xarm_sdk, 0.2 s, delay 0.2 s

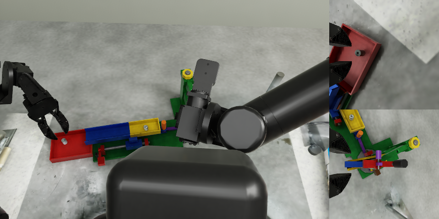R 380 -52 225, 52 -11 -85, -24 -97 -2, 36. L 420 391 74, -18 -17 -97, 68 -74 0, 28. Camera -20 18 833, 59 2 -81, 4 -100 0
right.set_servo_cartesian([380.2, -52.3, 224.7, -178.7, -32.0, -14.5])
right.set_gripper_position(288)
left.set_servo_cartesian([419.6, 390.7, 73.7, 179.7, 14.5, 42.4])
left.set_gripper_position(223)

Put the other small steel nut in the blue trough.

right.set_servo_cartesian([380.3, -52.4, 224.9, -178.7, -31.9, -14.4])
right.set_gripper_position(295)
left.set_servo_cartesian([408.7, 382.9, 29.3, 180.2, 14.9, 42.6])
left.set_gripper_position(267)
